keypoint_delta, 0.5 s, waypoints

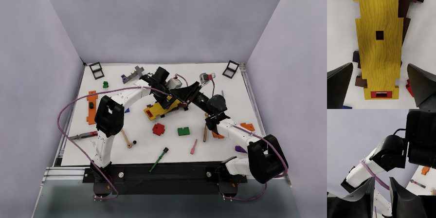R 37 642 474, -81 -26 53, 2 88 47, 24. L -5 875 576, 42 87 26, 53 0 -85, 94. Camera 961, -1 86 51, 100 1 0

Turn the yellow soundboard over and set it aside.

R500500500500496498500504502 L504524503504496500503499499
